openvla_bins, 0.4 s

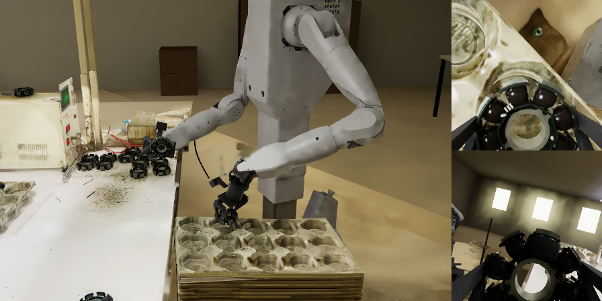R -246 -17 1780, 30 -8 -95, -94 -16 -29, 81. L 0 234 1705, -30 77 56, 64 -27 72, 81. Base. Head 0 63. Camera 858, 0 -94 -34

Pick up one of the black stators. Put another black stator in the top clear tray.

128 128 128 128 128 128 187 127 136 128 127 128 128 187 128 128 128 128 128
